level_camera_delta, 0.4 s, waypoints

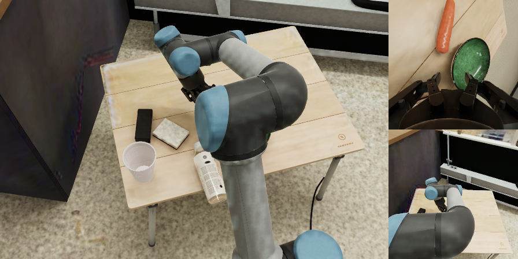R 49 1090 786, 46 84 -29, 71 -54 -44, 59. Camera 1171, 0 84 54, 100 0 0

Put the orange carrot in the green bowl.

R493492502500500500501
